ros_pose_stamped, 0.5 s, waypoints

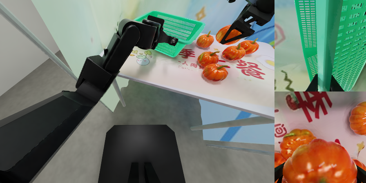R 575 -353 129, 30 1 -95, 72 -66 21, 81. L 654 -69 103, 86 -39 -32, -26 21 -94, 14. Base. Camera 218 28 288, 50 0 -87, -1 -100 0
right_pose: {position: {x: 0.5755, y: -0.3525, z: 0.1292}, orientation: {x: 0.899, y: 0.411, z: 0.139, w: 0.055}}
right_gripper: {position: 0.0806}
left_pose: {position: {x: 0.6539, y: -0.0686, z: 0.1032}, orientation: {x: -0.410, y: 0.702, z: -0.476, w: 0.336}}
left_gripper: {position: 0.0138}
base: {forward: 0.0000, left: 0.0000, turn_left: 0.000}

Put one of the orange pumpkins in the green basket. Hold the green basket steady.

right_pose: {position: {x: 0.6358, y: -0.3129, z: 0.1492}, orientation: {x: 0.901, y: 0.403, z: 0.145, w: 0.065}}
right_gripper: {position: 0.0751}
left_pose: {position: {x: 0.6539, y: -0.0666, z: 0.1012}, orientation: {x: -0.409, y: 0.700, z: -0.482, w: 0.333}}
left_gripper: {position: 0.0091}
base: {forward: -0.0003, left: 0.0001, turn_left: 0.000}
